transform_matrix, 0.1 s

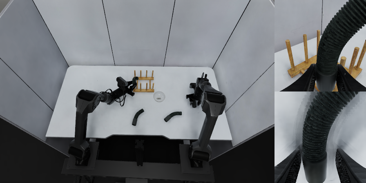R 370 -380 13, -13 1 -99, -5 -100 -1, 46. L 469 43 105, 69 -70 -20, -70 -71 3, 28. Camera -196 -11 1059, 53 3 -85, 2 -100 -2
right matrix: 0.991 -0.047 -0.129 0.370 -0.045 -0.999 0.014 -0.380 -0.129 -0.008 -0.992 0.013; gripper: 0.046
left matrix: 0.164 -0.704 0.691 0.469 -0.117 -0.709 -0.695 0.043 0.980 0.033 -0.198 0.105; gripper: 0.028

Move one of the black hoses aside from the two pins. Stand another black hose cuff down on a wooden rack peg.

right matrix: 0.981 -0.029 -0.190 0.369 -0.029 -1.000 0.002 -0.377 -0.190 0.004 -0.982 0.016
left matrix: 0.212 -0.702 0.680 0.473 -0.134 -0.710 -0.691 0.042 0.968 0.055 -0.244 0.069; gripper: 0.017
